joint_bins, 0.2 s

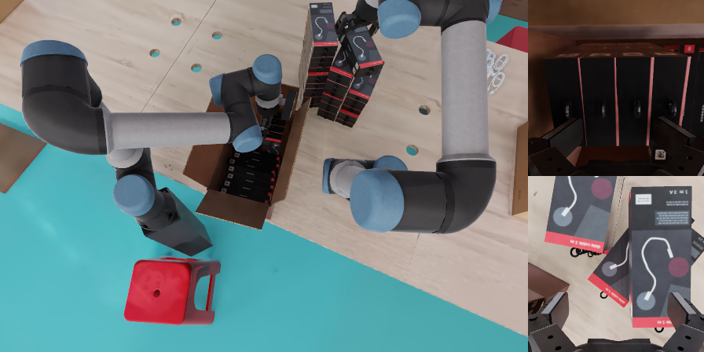R joints -236 -116 101 -85 -87 -15, 348 -295 435, 18 3 -98, 15 -99 -1, 85. L joints -191 -88 113 -115 -90 32, 225 -36 185, 0 -1 -100, -94 34 0, 65. Camera -308 15 1122, 35 -2 -94, -8 -100 -1

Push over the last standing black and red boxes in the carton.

128 128 128 128 128 128 255 130 125 131 129 128 130 196
